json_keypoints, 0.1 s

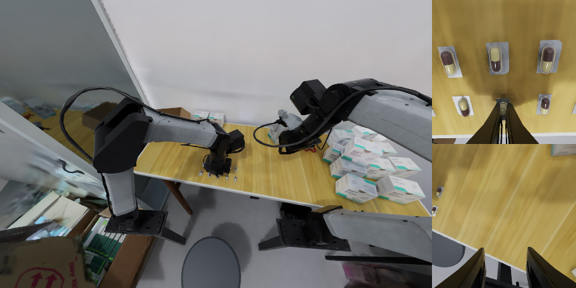R 227 -230 173, 22 9 -97, 35 -94 0, 42. L 200 17 18, -1 1 -100, -16 -99 -1, 8. Camera -83 -11 553, 65 7 -76, 7 -100 -4
{"right": {"points": [200.7, -240.5, 289.1, 216.6, -200.9, 172.7, 238.2, -259.0, 172.5]}, "left": {"points": [201.4, 16.2, 137.9, 198.3, 3.6, 17.8, 202.5, 30.7, 18.0]}}

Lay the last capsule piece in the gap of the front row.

{"right": {"points": [202.6, -240.4, 288.0, 218.9, -200.4, 171.8, 240.4, -258.5, 171.4]}, "left": {"points": [200.9, 15.9, 137.0, 198.2, 6.1, 16.9, 201.0, 26.6, 17.0]}}
